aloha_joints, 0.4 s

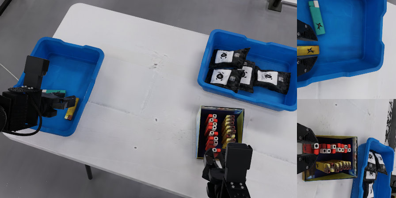R joints 4 -19 33 -128 -45 56 -48, 382 -27 100, 69 17 -70, 24 -97 -1, 23. L joints -50 84 -89 -99 96 10 13, 425 451 56, 57 -6 -82, 2 -100 8, 33. Camera 126 82 874, 42 14 -90, 31 -95 0
[-0.867, 1.471, -1.550, -1.732, 1.683, 0.174, 0.223, 0.30, 0.077, -0.326, 0.568, -2.236, -0.787, 0.978, -0.840, 0.21]

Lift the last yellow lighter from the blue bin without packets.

[-0.682, 1.447, -1.360, -1.714, 1.665, 0.183, 0.231, 0.30, 0.051, -0.342, 0.595, -2.194, -0.795, 0.939, -0.840, 0.11]
